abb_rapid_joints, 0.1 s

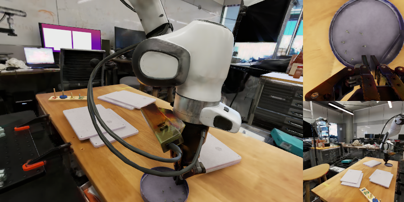R joints -22 33 -21 -124 24 151 -34, 385 -389 28, -3 1 -100, 46 89 0, 7. Camera 107 -541 333, 67 66 -34, 72 -69 8
MoveAbsJ [-21.8,32.8,-21.4,-123.6,24.2,151.1,-34.1], vmax, fine, tool0;
g_MoveTo 6.9;

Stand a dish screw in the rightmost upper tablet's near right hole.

MoveAbsJ [-23.2,32.6,-19.7,-125.2,25.8,154.2,-36.9], vmax, fine, tool0;
g_MoveTo 8.0;
